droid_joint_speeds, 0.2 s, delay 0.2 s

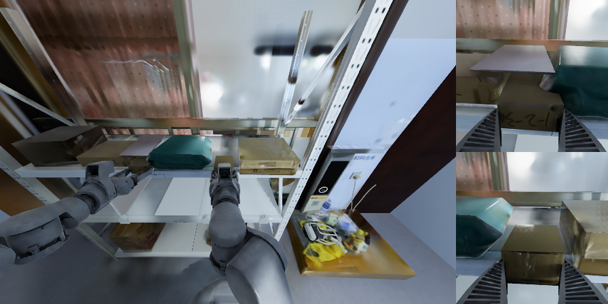R joints -69 8 -53 -144 -9 -61 -42, 482 42 456, 94 5 -34, 5 -100 0, 81. L joints 111 45 -47 -142 -68 22 19, 499 427 451, 94 6 -34, 6 -100 1, 88. Base. Camera 55 26 838, 84 0 -54, 0 -100 1

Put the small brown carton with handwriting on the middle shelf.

[-0.07, -0.12, -0.06, -0.15, 0.00, -0.04, 0.00, 0.42, 0.13, -0.14, -0.05, -0.10, 0.05, -0.03, -0.05, 0.35, 0.000, 0.000, 0.00]
